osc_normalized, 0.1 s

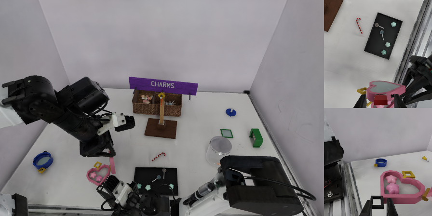R 78 155 141, 42 91 -4, 91 -42 4, 16. L 155 136 246, 15 -39 -91, -94 -35 -1, 32. Camera -163 -11 691, 75 0 -67, 2 -100 2

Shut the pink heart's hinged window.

[0.000, 0.000, 0.000, 0.000, 0.000, 0.000, 0.92, -0.002, 0.001, 0.002, 0.000, 0.000, 0.000, 0.31]
